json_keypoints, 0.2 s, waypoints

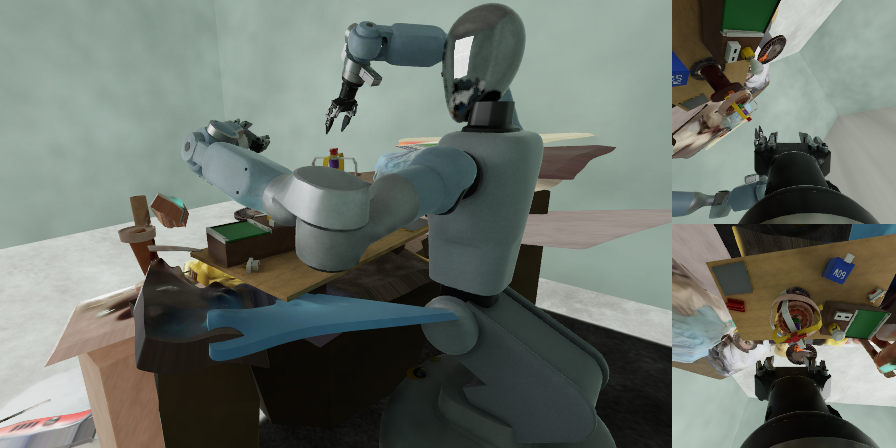R 525 -67 985, 52 -13 -84, 10 99 -9, 69. L 495 270 1000, 56 -83 9, 64 50 58, 51. Camera -327 901 1052, 63 -72 -29, -75 -66 -1
{"right": {"points": [462.4, -51.6, 1086.7, 520.6, -111.2, 989.5, 529.2, -23.1, 981.3]}, "left": {"points": [428.5, 369.2, 990.0, 518.0, 287.5, 1021.1, 472.5, 252.5, 979.9]}}

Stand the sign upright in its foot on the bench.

{"right": {"points": [446.2, -80.1, 1074.9, 504.2, -146.6, 982.0, 517.9, -58.7, 970.9]}, "left": {"points": [428.5, 369.2, 989.9, 518.0, 287.5, 1021.0, 472.5, 252.5, 979.8]}}
